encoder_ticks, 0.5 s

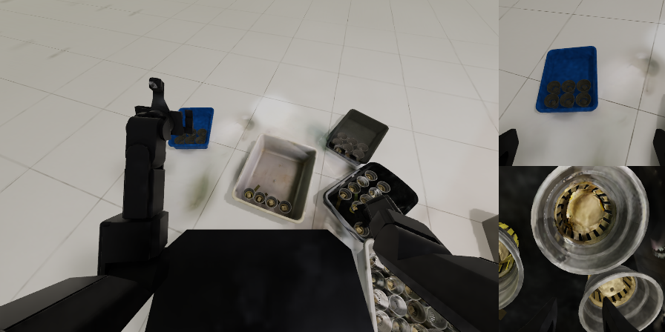R joints -19 19 -26 -25 -33 -36 45, 364 -488 62, -12 -4 -99, -97 -19 13, 33. L joints 12 -10 1 107 2 0 -62, 609 270 475, 84 10 -53, 3 -99 -14, 99. Torso joints 295. Base. Camera 219 26 833, 50 0 -87, 0 -100 0
1833,2264,1748,1769,1675,1640,2558,33,2188,1931,2060,3263,2075,2044,1348,99,295,0,0,2048

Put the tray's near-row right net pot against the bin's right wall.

1791,2284,1739,1889,1664,1676,2502,0,2188,1931,2060,3263,2075,2044,1348,100,295,0,0,2048
